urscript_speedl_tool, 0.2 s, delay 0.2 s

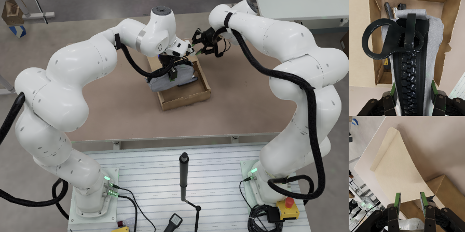R 85 1005 849, -62 78 3, 69 56 -45, 36. L -40 985 681, 4 99 -11, 43 -11 -90, 60. Camera 1138, -1 90 43, 100 2 0

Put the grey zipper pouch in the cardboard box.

speedl(in_tool([0.093, -0.052, 0.003, 0.04, -0.42, 1.72]), a=5) # right
rq_move(140) # right
speedl(in_tool([0.065, 0.027, -0.001, -0.01, 0.03, 0.19]), a=5) # left
rq_move(194) # left
